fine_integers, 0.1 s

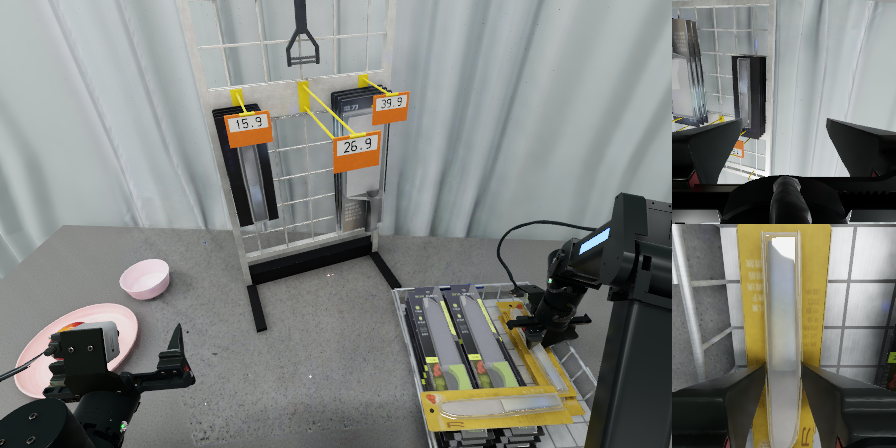R 363 -451 33, -1 0 -100, 0 100 0, 30. L 248 254 299, 99 -1 -10, 0 100 -5, 86. Camera -57 3 709, 80 -4 -60, -6 -100 -1
36346,-45138,3326,-51,-31339,36,3005,24795,25384,29915,-399,16709,-475,8600

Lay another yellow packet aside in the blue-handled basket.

36260,-45101,3088,-46,-31325,2,0,24795,25386,29924,-397,16705,-473,8600
